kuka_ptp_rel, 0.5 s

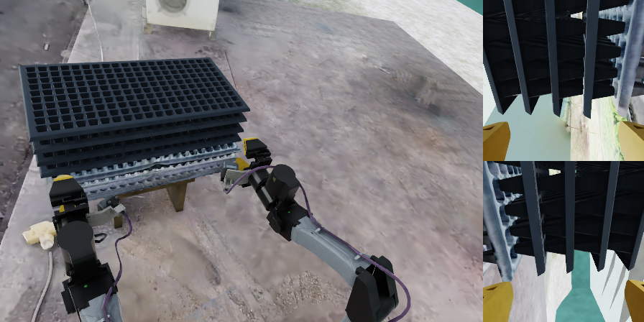R joints 25 97 79 21 9 -90, 497 -42 380, 96 28 5, -5 -2 100, 74. L joints 23 64 48 22 6 90, 368 388 372, 95 28 10, 9 5 -99, 73. Camera -130 225 978, 67 -29 -68, -19 -96 22

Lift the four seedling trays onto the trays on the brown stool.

R: PTP_REL {A1 -0.06, A2 -0.13, A3 -0.35, A4 0.33, A5 -0.18, A6 -0.08}
R: GRIP(74.1)
L: PTP_REL {A1 0.01, A2 -0.02, A3 0.04, A4 -0.34, A5 0.03, A6 0.11}
L: GRIP(74.1)
